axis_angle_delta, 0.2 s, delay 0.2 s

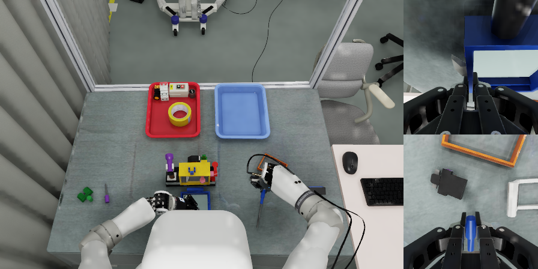R 429 -283 46, 4 0 -100, -25 -97 -1, 16. L 330 -21 29, -1 -71 -71, 100 1 -3, 7. Camera -14 -23 1292, 49 0 -87, 1 -100 0

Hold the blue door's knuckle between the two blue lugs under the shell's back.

right position: 0.6 3.2 0.7; rotation: 0.95 -0.04 -0.32 16.1; gripper: 0.0
left position: 0.0 0.0 0.0; rotation: -0.57 0.42 0.71 0.1; gripper: 0.0
